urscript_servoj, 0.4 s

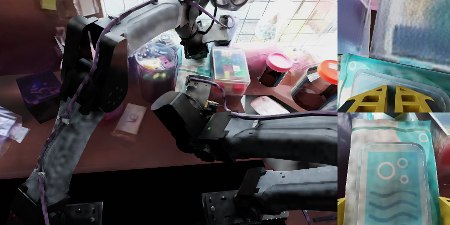R joints 51 70 23 -1 53 45, 265 -113 98, 88 -19 -44, -24 -97 -6, 82. L joints -40 140 133 -50 11 50, 442 -176 114, 28 -49 -83, -95 -3 -31, 4. Camera -74 2 555, 55 -10 -83, -9 -99 6
servoj([0.8867, 1.2178, 0.4066, -0.0159, 0.9309, 0.7844]) # right
rq_move(30) # right
servoj([-0.6933, 2.4373, 2.3158, -0.8762, 0.1943, 0.8699]) # left
rq_move(245) # left

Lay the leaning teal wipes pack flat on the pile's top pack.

servoj([0.7349, 1.0873, 0.7495, -0.7060, 0.5707, 0.7361]) # right
rq_move(60) # right
